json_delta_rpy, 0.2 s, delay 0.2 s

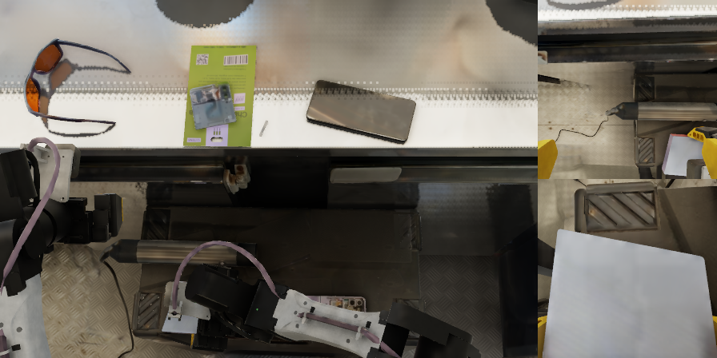R 154 212 39, 5 60 -80, 100 -6 1, 90. L 266 355 311, 47 2 -88, 0 -100 -2, 94. Camera 32 11 1111, 33 7 -94, 2 -100 -7

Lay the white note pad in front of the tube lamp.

{"right": {"position": {"x": -0.1, "y": -0.3, "z": -5.3}, "rotation": {"roll": -0.3, "pitch": 0.1, "yaw": 0.0}, "grip": 0.83}}
